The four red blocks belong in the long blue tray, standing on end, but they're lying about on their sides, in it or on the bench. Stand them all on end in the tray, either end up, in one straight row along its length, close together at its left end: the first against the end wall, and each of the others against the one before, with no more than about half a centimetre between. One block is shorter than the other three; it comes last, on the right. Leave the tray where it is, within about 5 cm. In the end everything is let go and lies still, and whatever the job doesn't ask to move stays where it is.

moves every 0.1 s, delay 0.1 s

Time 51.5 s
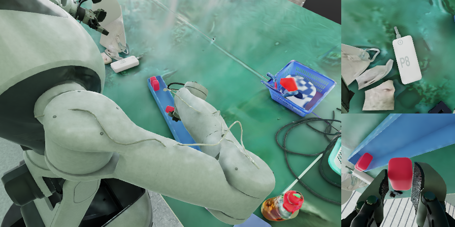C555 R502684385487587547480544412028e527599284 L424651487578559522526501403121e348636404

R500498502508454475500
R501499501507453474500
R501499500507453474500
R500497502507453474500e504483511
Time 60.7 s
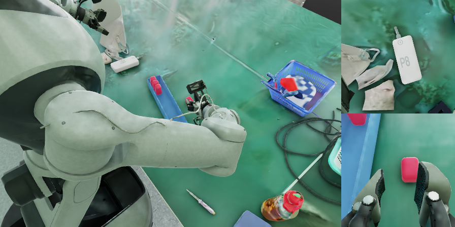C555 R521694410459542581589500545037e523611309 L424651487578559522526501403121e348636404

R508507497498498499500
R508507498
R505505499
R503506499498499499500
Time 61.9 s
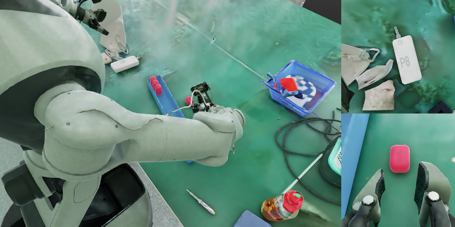C555 R525699411457546578588501548037e520614315 L424651487578559522526501403121e348636404

R500502499
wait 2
R499503500
R498505502
R497504503
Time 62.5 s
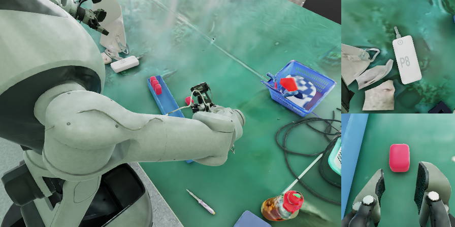C555 R525700411457546578588500548037e520615316 L424651487578559522526501403121e348636404

R497504503
R498505503
R498504503
R497504503
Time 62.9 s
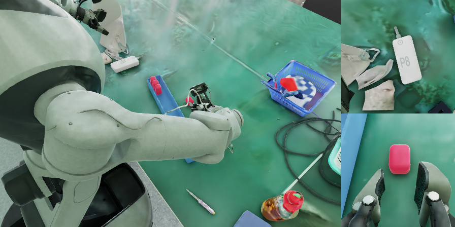C555 R524702412457546577588501548037e518616317 L424651487578559522526501403121e348636404

R497505503501501499500
R497505503
R497504503
R498504505
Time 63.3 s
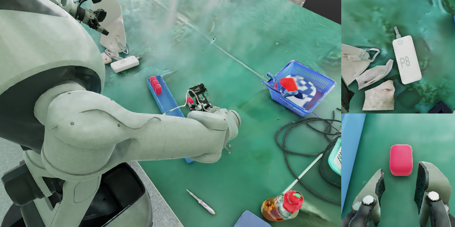C555 R523704413458546578588499547037e517618319 L424651487578559522526501403121e348636404

R499504504
R498504503
R498505503
R498504503
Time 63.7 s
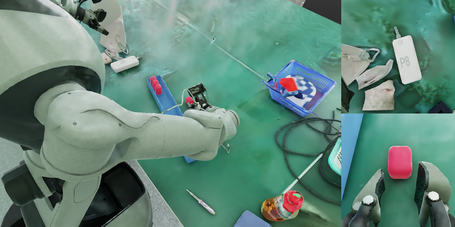C555 R522706414458546578588499547037e515619321 L424651487578559522526501403121e348636404

R498502502
hold
hold
hold
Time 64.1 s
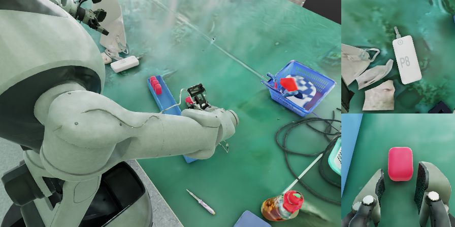C555 R522706415458546578588499547037e513620322 L424651487578559522526501403121e348636404

R500500500500500500495
R501500500499499501495
R501501500499499501495
R501501501500500499495
R499500499500500500495
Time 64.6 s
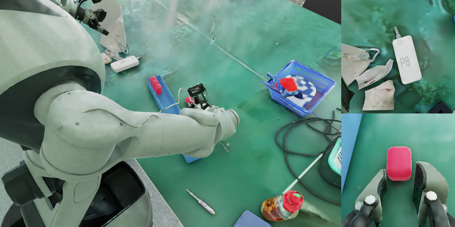C555 R522707415458546578588500548030e513621323 L424651487578559522526501403121e348636404

R501499499500500501495
R503499500500500500495
R500500501500500500495
R498500500500500500495
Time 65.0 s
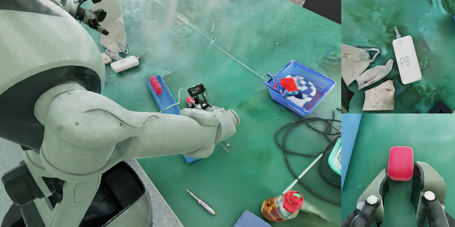C555 R522706415458546578588500548027e513620323 L424651487578559522526501403121e348636404

R498500500500500500495
R501500500500500500508
R503500500
hold
